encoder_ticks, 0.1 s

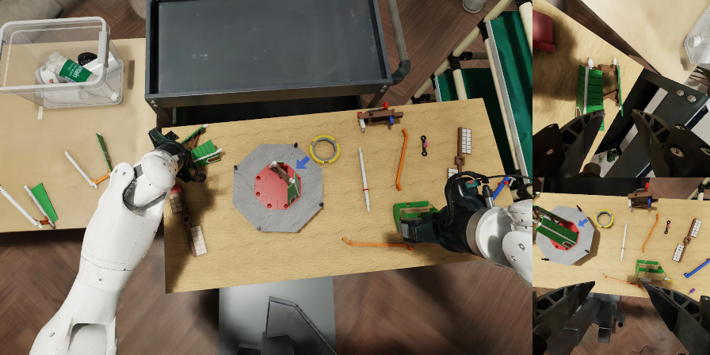R joints 79 -56 -96 -121 150 39 -7, 350 -282 265, 20 9 -98, 12 -99 -6, 75. L joints 54 -54 -53 -79 -160 -43 45, 595 230 89, 60 -6 -80, 71 50 50, 39. Camera 308 22 861, 24 -1 -97, -4 -100 0
2952,1416,958,667,3750,2491,1971,75,2658,1430,1448,1150,224,1555,2560,39

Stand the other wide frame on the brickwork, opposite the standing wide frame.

2952,1416,958,667,3750,2491,1971,75,2639,1414,1452,1179,228,1531,2568,40
